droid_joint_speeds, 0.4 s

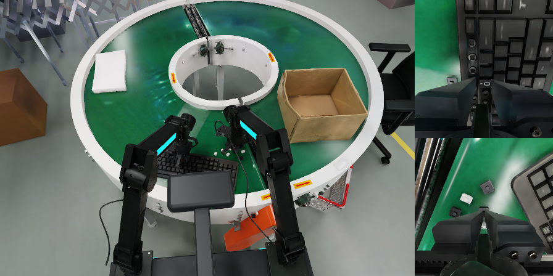R joints 16 134 106 -61 1 -26, 432 -141 19, 0 0 -100, -65 76 0, 4. L joints -23 129 100 -58 -1 -99, 406 81 29, 5 1 -100, -97 25 -5, 19. Camera -143 -8 961, 57 -1 -82, -6 -100 -3

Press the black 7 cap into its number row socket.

[-0.20, -0.77, -0.70, 0.49, -0.78, 0.07, 1.00, 0.02, -0.12, -0.07, 0.05, 0.06, 0.04, 0.77]
